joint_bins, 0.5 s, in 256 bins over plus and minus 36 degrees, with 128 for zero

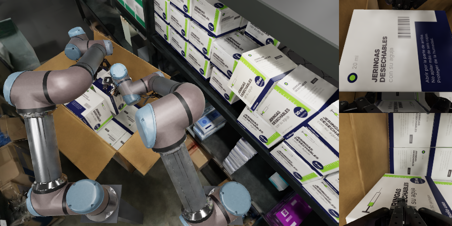R joints 122 -47 83 -148 -92 -21, 613 255 39, 34 17 -92, -77 61 -17, 1. L joints 93 -43 65 -99 -104 -47, 710 384 40, -19 -25 -95, -79 61 0, 88. Camera -114 -37 990, 52 1 -85, 1 -100 0

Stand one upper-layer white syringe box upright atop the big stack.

128 128 128 129 128 128 0 128 129 126 130 128 128 255
